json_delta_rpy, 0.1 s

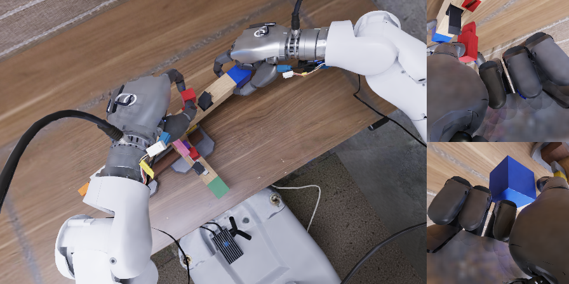R 585 -170 190, -5 52 -86, -99 -11 -1, 34, tips -24 -142 236, -20 -182 236, -4 -138 138, 19 -142 130, 33 -145 124. L 569 -56 299, 8 -46 -88, 99 -7 13, 16, tips -45 154 226, -44 176 227, -18 138 131, 4 142 127, 22 144 123. Camera 386 2 768, 18 -11 -98, -54 -84 0

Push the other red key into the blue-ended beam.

{"right": {"grip": 0.00}, "left": {"position": {"x": 1.7, "y": 1.5, "z": -4.0}, "rotation": {"roll": -0.5, "pitch": 1.1, "yaw": 0.8}, "grip": 0.00}}
